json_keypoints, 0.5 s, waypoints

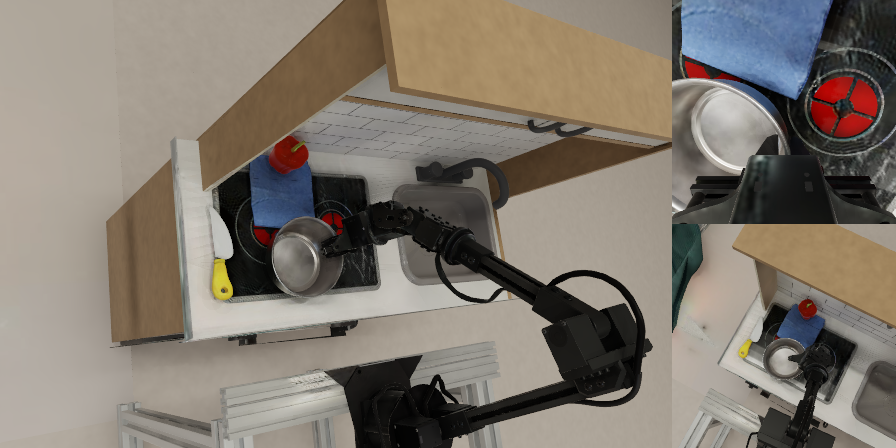R 254 48 41, -3 17 -99, 26 -95 -17, 7. Camera 146 500 700, 18 -57 -80, -11 -82 56
{"arm": {"points": [257.7, 28.0, 158.7, 250.5, 61.1, 42.8, 257.5, 35.4, 38.2]}}

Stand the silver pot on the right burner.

{"arm": {"points": [253.2, 27.2, 188.8, 247.1, 56.8, 72.3, 252.4, 37.8, 68.9]}}
